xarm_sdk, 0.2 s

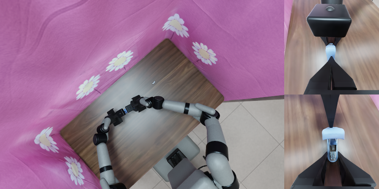R 489 -38 13, 15 61 -78, 97 -24 0, 29. L 501 24 68, -15 -70 -70, -98 21 0, 0. Camera 447 -86 1205, 5 -5 -100, -67 -75 0
right.set_servo_cartesian([489.4, -37.8, 12.9, 179.7, -38.7, 76.4])
right.set_gripper_position(272)
left.set_servo_cartesian([500.7, 24.4, 67.8, 179.7, -45.5, -101.9])
left.set_gripper_position(0)

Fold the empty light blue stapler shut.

right.set_servo_cartesian([488.1, -39.0, 11.0, 180.3, -38.2, 75.7])
right.set_gripper_position(158)
left.set_servo_cartesian([500.5, 14.7, 69.9, 180.0, -45.9, -102.3])
